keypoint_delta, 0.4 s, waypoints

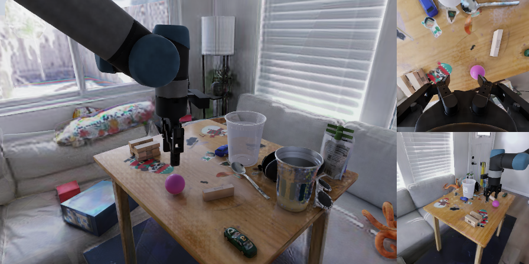R -75 305 579, -7 100 -2, 33 0 -94, 72. Camera 388, -1 39 92, 100 2 0

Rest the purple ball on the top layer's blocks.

R503501452524501502507501506
